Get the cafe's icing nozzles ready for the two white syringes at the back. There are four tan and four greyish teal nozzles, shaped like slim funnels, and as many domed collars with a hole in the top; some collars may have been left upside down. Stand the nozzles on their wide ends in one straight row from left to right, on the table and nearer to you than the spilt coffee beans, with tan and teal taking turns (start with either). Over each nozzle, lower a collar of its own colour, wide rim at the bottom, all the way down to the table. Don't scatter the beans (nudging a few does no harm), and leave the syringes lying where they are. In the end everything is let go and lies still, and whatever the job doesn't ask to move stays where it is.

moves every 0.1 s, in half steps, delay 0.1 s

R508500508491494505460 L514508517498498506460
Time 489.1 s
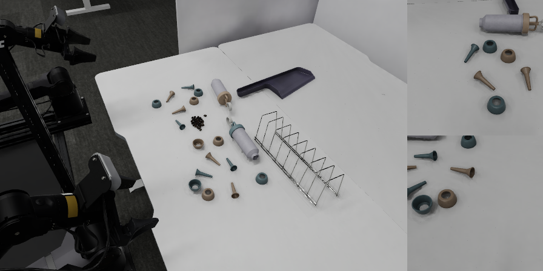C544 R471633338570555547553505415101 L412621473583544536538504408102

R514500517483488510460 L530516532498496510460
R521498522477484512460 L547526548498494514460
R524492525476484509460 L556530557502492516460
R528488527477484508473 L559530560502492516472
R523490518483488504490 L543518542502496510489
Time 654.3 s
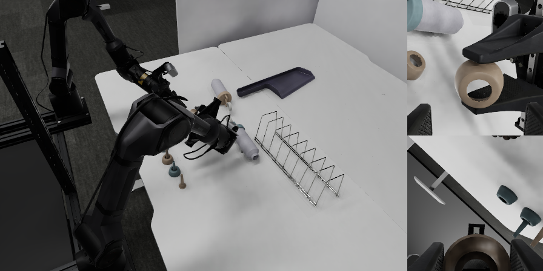C544 R493659436466540585444564447037 L484655441578530446481428433054

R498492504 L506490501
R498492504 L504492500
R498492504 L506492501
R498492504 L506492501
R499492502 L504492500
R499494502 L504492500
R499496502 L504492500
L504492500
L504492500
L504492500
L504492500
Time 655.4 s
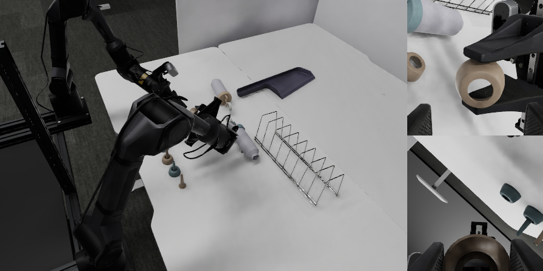C544 R493658437466539586444564448037 L484654441579530446481428433054

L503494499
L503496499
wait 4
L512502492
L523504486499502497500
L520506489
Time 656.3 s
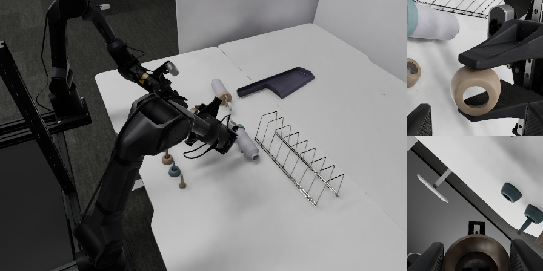C544 R493658437466538586444564448037 L486653440579528445480428434054

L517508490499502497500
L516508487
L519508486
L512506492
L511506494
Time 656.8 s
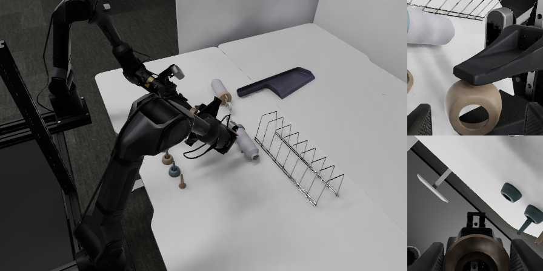C544 R493658437466538586444565448037 L490654437579526444478427435054

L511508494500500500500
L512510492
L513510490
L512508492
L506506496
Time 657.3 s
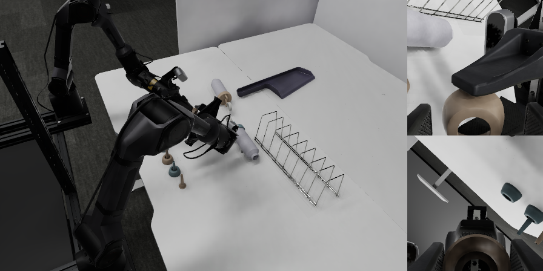C544 R493658437466538586444565448037 L492655436579526444478427435054

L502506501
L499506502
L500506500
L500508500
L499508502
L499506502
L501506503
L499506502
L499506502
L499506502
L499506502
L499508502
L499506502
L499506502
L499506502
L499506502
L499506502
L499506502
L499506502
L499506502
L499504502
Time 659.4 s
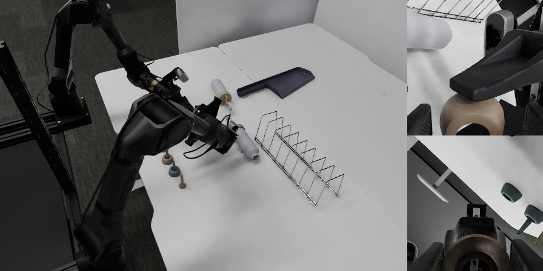C544 R493658437466538586444565449037 L493656435579526444478427435054

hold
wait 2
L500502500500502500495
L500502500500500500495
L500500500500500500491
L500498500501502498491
